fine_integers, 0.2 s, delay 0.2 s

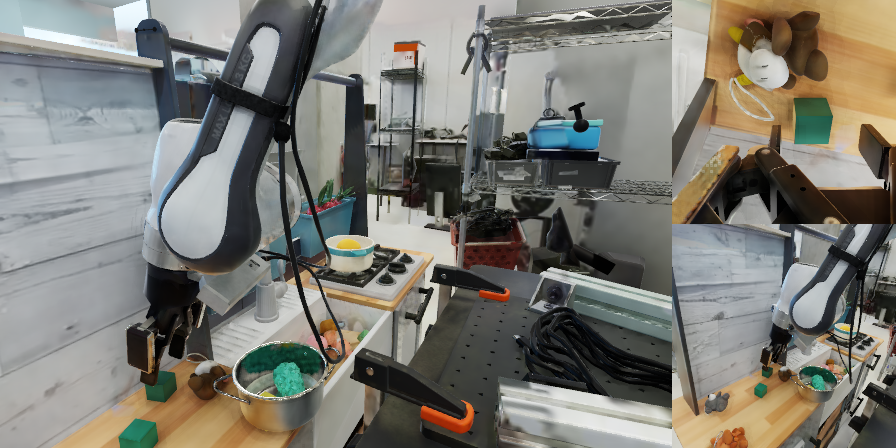R 663 149 53, 23 9 -97, -35 93 0, 59. Camera 209 417 382, 51 -82 -25, -85 -53 0
66283,14900,5288,-5215,28469,700,5916

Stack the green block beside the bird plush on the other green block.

67561,15182,2609,-5016,28247,716,5063
